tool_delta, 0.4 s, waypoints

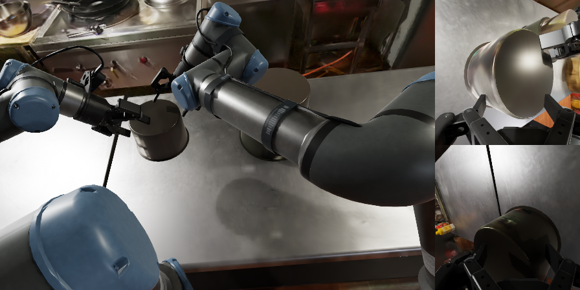R -201 554 592, -61 78 -12, 79 60 -11, 88. L -274 549 516, 59 78 19, 80 -59 -8, 88. Camera 827, -8 78 62, 99 10 0

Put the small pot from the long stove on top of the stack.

R501501482501500499500 L509520505499501500500
